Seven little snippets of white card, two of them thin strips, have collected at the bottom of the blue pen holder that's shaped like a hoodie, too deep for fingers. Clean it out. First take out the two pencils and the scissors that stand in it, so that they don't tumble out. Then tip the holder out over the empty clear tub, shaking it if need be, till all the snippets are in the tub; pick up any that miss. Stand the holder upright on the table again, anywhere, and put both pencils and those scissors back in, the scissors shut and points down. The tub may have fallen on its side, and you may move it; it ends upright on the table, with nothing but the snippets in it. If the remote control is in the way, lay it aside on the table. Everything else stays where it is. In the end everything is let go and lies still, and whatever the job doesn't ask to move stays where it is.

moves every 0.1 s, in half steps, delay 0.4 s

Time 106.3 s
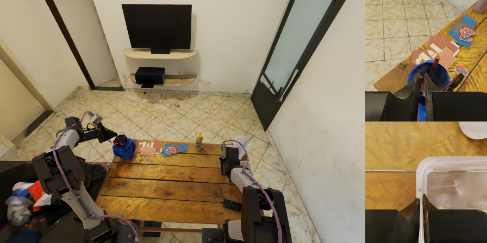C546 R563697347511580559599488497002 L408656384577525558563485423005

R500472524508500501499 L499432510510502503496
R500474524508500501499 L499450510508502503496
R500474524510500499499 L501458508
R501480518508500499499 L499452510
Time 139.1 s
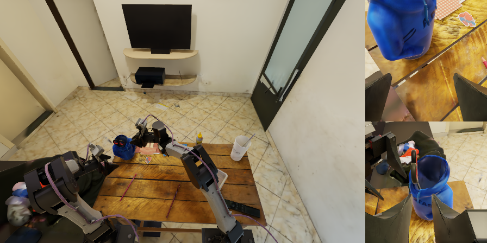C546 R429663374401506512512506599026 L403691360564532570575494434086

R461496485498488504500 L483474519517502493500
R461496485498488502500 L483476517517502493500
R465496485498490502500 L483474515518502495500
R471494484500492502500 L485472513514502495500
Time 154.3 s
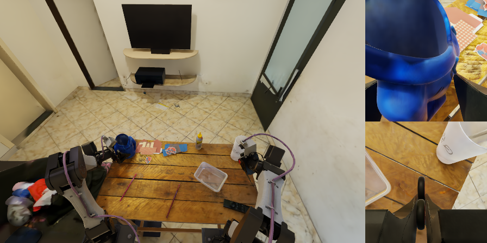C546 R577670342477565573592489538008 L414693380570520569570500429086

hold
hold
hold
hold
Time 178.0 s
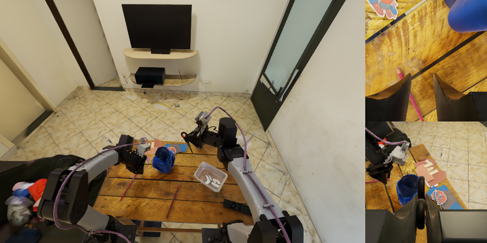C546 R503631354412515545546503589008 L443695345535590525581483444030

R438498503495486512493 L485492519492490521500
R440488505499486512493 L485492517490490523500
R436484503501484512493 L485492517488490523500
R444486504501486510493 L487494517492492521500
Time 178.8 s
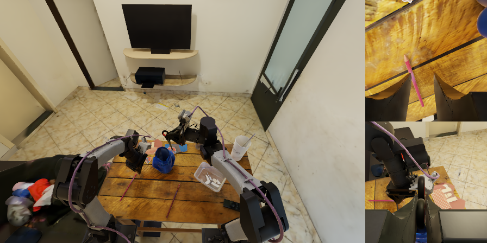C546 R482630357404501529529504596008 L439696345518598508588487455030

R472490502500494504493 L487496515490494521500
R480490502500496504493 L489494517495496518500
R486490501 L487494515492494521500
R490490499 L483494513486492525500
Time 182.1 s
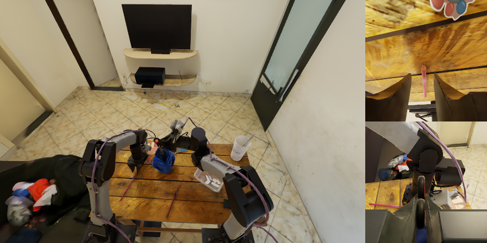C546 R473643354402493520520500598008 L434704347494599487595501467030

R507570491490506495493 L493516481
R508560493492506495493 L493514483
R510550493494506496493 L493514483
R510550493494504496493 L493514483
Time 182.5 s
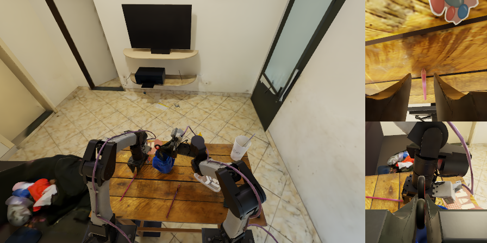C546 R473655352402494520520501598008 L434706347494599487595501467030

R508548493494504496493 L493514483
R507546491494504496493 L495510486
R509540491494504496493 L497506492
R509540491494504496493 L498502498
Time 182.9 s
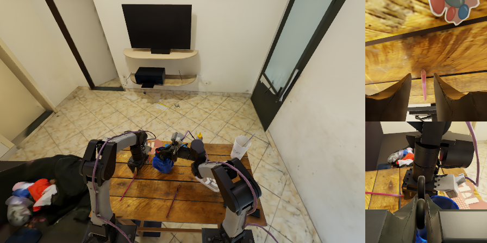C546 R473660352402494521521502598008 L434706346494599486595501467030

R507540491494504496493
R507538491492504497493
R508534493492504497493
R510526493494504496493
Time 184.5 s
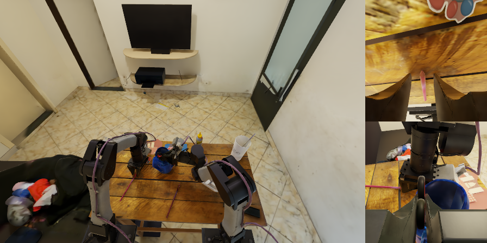C546 R474667351403496523523504597008 L434707345494599485594501467030

L500488498
R500488500 L500470500
R500482500 L500456502
R500476500 L503450508
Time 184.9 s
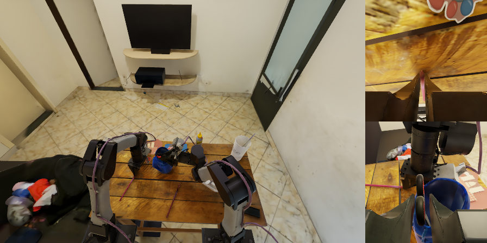C546 R474667350403496523523504597020 L434707345494599485594501466005

R500456500 L504442522512500497496
R498436502 L506436528514500497496
R498426502510500503500 L506442530516500497495
R496428506512500505500 L506454530516498497495
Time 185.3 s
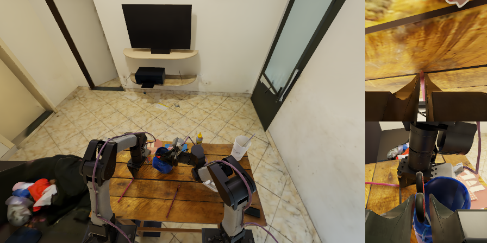C546 R474668350403498523523506597020 L433706341493597479594500466005

R496438506512500505500 L506464524514498497495
R496450506510500505500 L504466522514498497495
R496456506510500503500 L506466522514498497495
R496458506510500503500 L506466522514498497495
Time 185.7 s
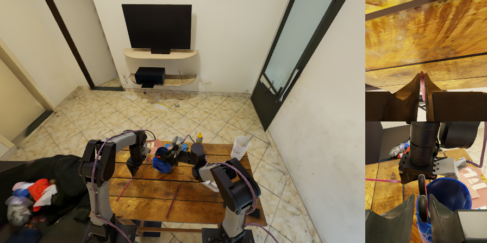C546 R475664350403499523523508597020 L433702342493598479594500466006

R496456506510500505500 L503472520512498497495
R496456506510500505500 L503484512508498497495
R496456506510500505500 L500494504
R498462504508500503500
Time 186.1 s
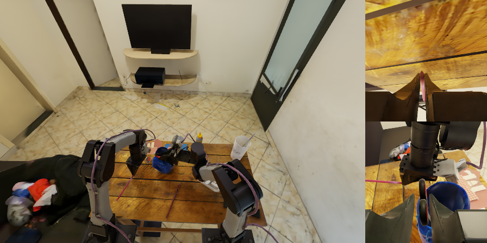C546 R475664350403500523523508597020 L433699344493598483594500466006

R498478502
R498494500
hold
hold
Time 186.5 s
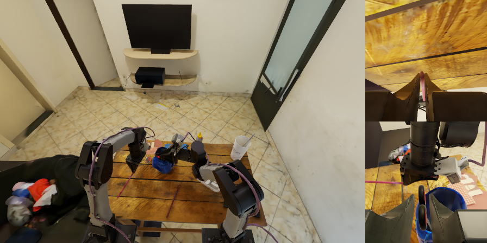C546 R474659350403497523523505597020 L434698345494599485594501466006

hold
hold
hold
hold
R504498500496502498510
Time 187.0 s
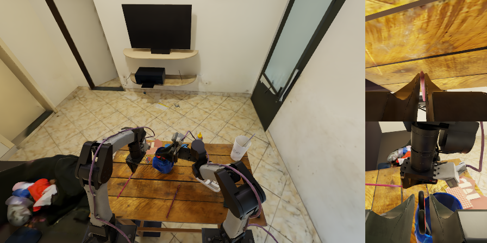C546 R474658350403497523523504597020 L433697345494599485594501466006

R506496498492506497510
R512482493485512493505
R517468489481518489500
R521458488479524488500 L506490504502502498495
R524452494479526486500 L511480509506504494495
R522460498479528486500 L524458520513510485495
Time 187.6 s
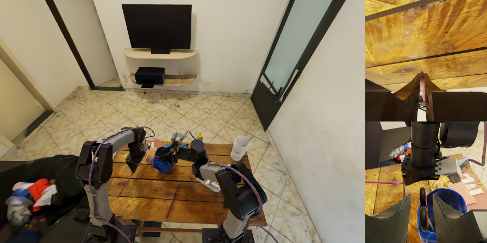C546 R475659348403504525526513596030 L433697345494599485594501466006

R522472502479528486500 L536438529520514476495
R514482505485522491500 L536446527518514477495
R513496507483522491500 L542444527518516475495
R512510505479522490500 L546442525516518473495
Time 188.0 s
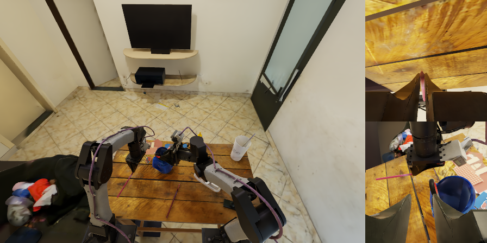C546 R478655345407519533536525590030 L434695346495599487594500466006

R512512503479522492500 L544446523516518475495
R512512503479522492500 L548436528520520472495
R512514501477524492500 L552432528522522470495
R510512503479522492500 L548440526518520471495
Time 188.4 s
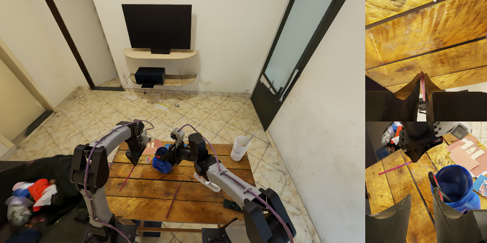C546 R481655343413531539548531582030 L438685352505600498592494462006

R510514503479522492500 L550436524520520470495
R512516503477524490500 L554432526520522468495
R510516503479522492500 L552438522518522473495
R510518503477522492500 L552432524520522470495
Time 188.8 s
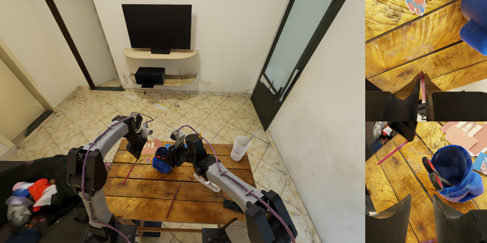C546 R482659342420543542558537573030 L443675357517598509588489455006

R510524503475524490500 L554430524522522470495
R508526503475522490500 L552438522520522470495
R508532503473522490500 L552434524520522470495
R510540503471524488500 L554430524522524468495
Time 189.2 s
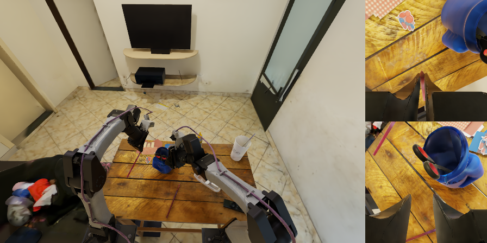C546 R484661340427553543567540563030 L448665362529594516583483447006

R506536502473522488500 L550438524520522472495
R506536502473522488500 L552444524518522471495
R508538501473524488500 L552442528518522471495
R508536503475522488500 L548452526514522473495
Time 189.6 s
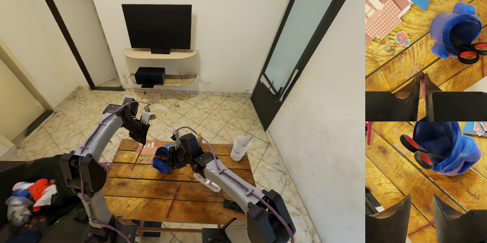C546 R486664339436564542575543550030 L454653367543587525577480439006

R508538501473522488500 L550458530512522473495
R508538501471524486500 L551460532512522471495
R506536502475522488500 L546468531510520473495
R508540499473524486500 L548466522514524471495
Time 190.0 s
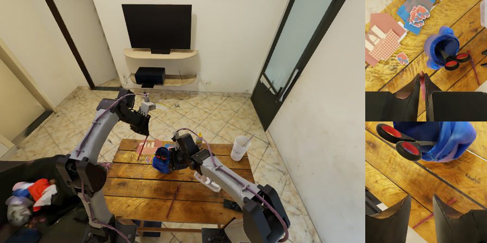C546 R488669337445574538583542537030 L460640371555576534569480431006

R512546497467528484500 L550464518520526466495
R512552495462530481500 L550476500521528464495
R512554495462532481500 L544492473519528462495
R512552495462532481500 L538502443517530463495
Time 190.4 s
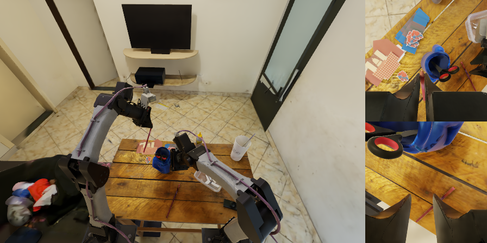C546 R489673336454583532589540524030 L466631375566566536562479424006

R512550495464532481500 L537496429519530462495
R514552495464532481500 L535500427517530463495
R516552495464534479500 L533508429511528465495
R516552495464532481500 L526518442502524474495
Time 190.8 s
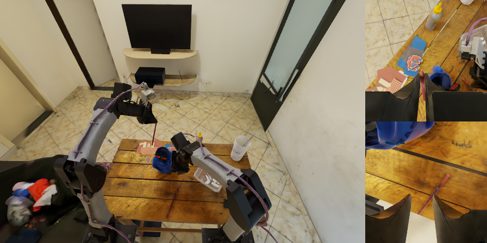C546 R492679334468593519595532505030 L471628377580546538550485415006

R514548499469530482500 L519522454493518481495
R512542499473526486500 L514520467491514487495
R512536501477524488500 L510520475491512491495
R512532503479522488500 L509518481492510495495
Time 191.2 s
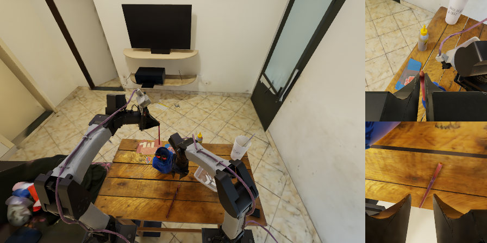C546 R493686331482598502597518486030 L476625368591525535537493407006

R512532503481520489500 L507518485494508496495
R512534503481520489500 L505518488494506496495
R512528503485518491500 L505518488494506496495
R512528503485516493500 L505518488494506498495
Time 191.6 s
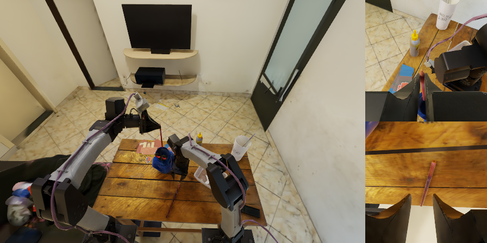C546 R494689330487599493597511477030 L477625366592521532534490407006

R512526501483516493500 L503514492496504498495
R510524501485514493500 L502508494
R508522501490512495500 L502506496
R506520504494510496500
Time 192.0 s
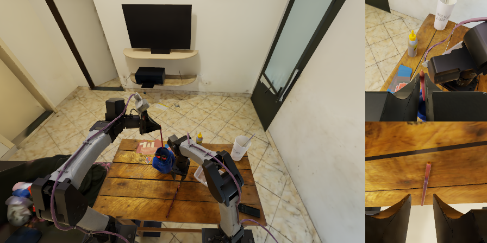C546 R495691330491599488596506472030 L477626366593521530533489406006

R506518504494508498500
R506518502494508498500
R506518502492508499500
R506516502494506498500
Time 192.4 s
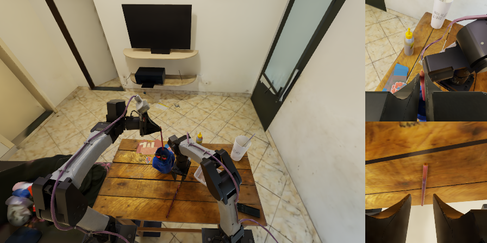C546 R495692330493599485595503469030 L477627365593521529532487406006

R504512502496504498500
hold
hold
hold
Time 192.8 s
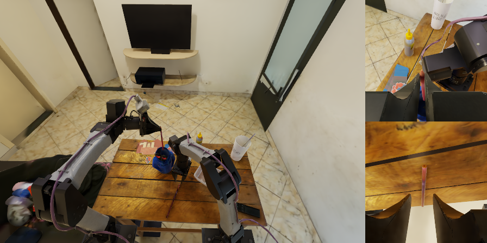C546 R496694330494598483594501467030 L477627365593521529532488406006

R500512498 L500508500
R500522496 L498516500
R500534494 L496536500
R501544486 L494550500
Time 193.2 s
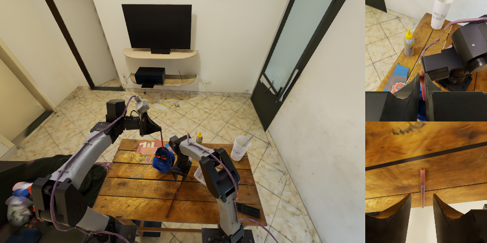C546 R496694330494598483594500466030 L477627365593521529532488406006

R503546482 L492570499
R503544482 L490580497
R503530484 L492558497
R503524484 L492558497
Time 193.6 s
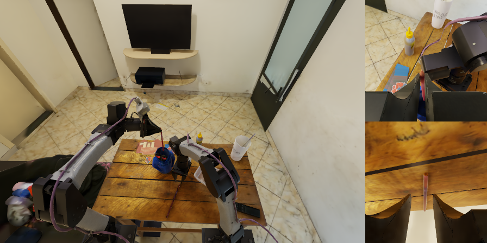C546 R495697331492599485594502466030 L477632365593520529532488406006

R501522484 L492562499
R501522484 L490560497
R503520484 L490560499
R503516484 L492554503
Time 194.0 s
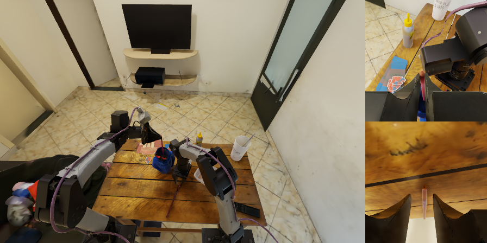C546 R496702331493598484594501465030 L476643364593521529532487406006

R503512486 L494558502
R503512486 L494554502
R501512486 L494552504
R501510486 L494548506
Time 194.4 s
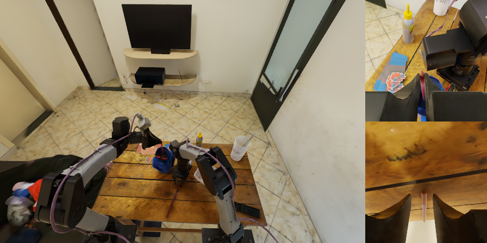C546 R496704331493598484594501465030 L475651363593520530532489406006

R501508490 L494544506
R499504492 L494542506
R500502494 L494540504
R500502496 L494536504
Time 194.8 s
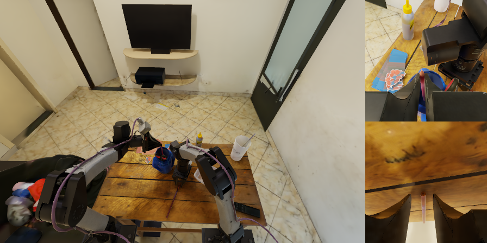C546 R496704330493598483594500465030 L475656363593519530532489406006

R500502496 L494536504
R500502496 L494536506
R500502496 L496532506
R500502496 L496530506
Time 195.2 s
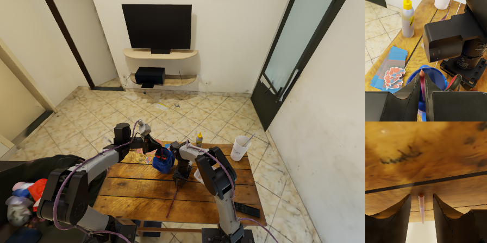C546 R496705330493598483594500465030 L474659362593520530532488406006

R500502496 L496524506
R500502496 L496522506
R500502496 L496522506
R500502496 L496522506
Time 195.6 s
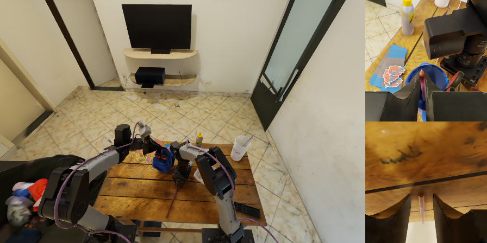C546 R496705330493598483594500465030 L474661362593520530532488406006

R500502496 L496518504
R500502496 L498510502
R500502496
R500502496
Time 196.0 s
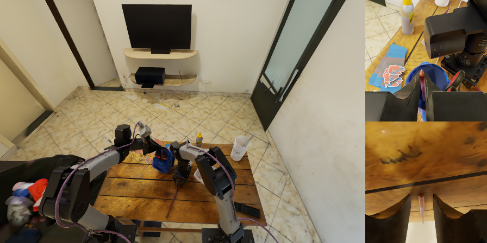C546 R496705330493598483594500465030 L474663363593520529532488406006

R500502496
R500502496500500500470 L500500500498500500514
R500502496500500500470 L500500500498500500513
R500490498500500500487 L500500500498500500510
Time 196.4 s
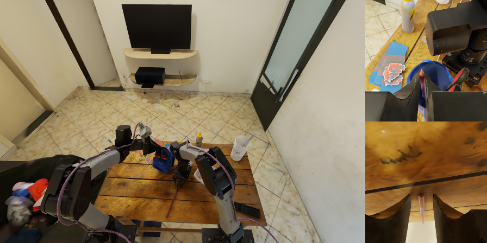C546 R496705330493598483594500465030 L474664363593521529532488406006

R500484500500500500495
R498466500502500500495 L492492499
R498452502502500502495 L488488497
R495444508 L486482499
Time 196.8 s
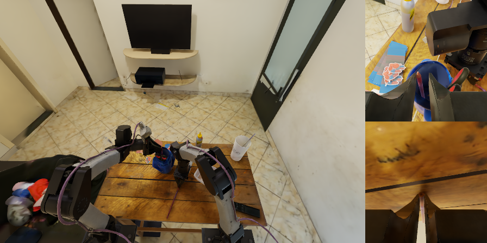C546 R496705329493598482594500465006 L474664363593521529532487406017

R487436519510500505495 L480466498508502499500
R486428523513500507495 L469456494508500499500
R488436521513500507495 L472454498510500501500
R488448521513500509495 L480452503514500501500
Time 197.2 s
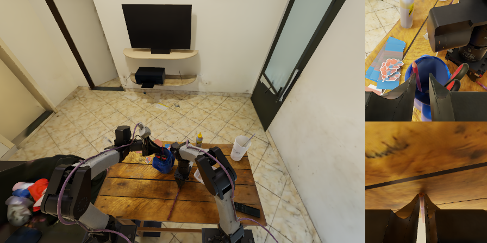C546 R498703326496597477594496465006 L472665362593522528532484407017

R489460519513500507495 L488452507518502501500
R489462517511500507495 L495452508518502499500
R491462517511498507495 L499452508518502499500
R489462517511500507495 L501454508516502499500
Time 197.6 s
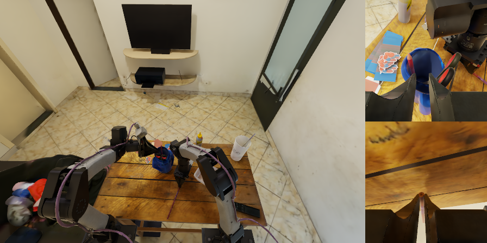C546 R497699327496597478593496465006 L468665360593524527532480407017

R491468517510500505495 L501454508516500499500
R495480510506500504495 L501454508516500499500
R500492502 L501454508516500499500
R502500500 L501462508512500499500
